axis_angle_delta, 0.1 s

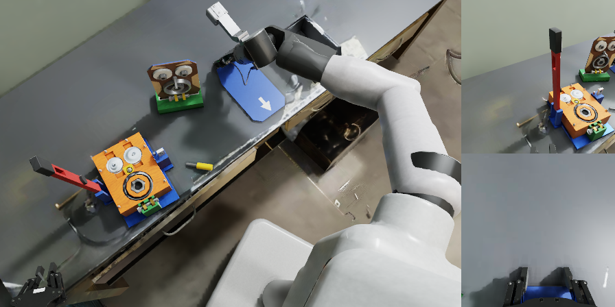R 516 -514 14, 50 -20 -84, -38 -93 0, 49. L 506 192 231, 56 -66 -50, -76 -65 0, 18. Camera 193 22 965, 16 -28 -95, -87 -49 0

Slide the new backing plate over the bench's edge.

right position: -0.6 0.2 -0.6; rotation: 0.01 1.00 -0.06 0.2; gripper: 4.9
left position: 0.0 0.0 0.0; gripper: 1.8
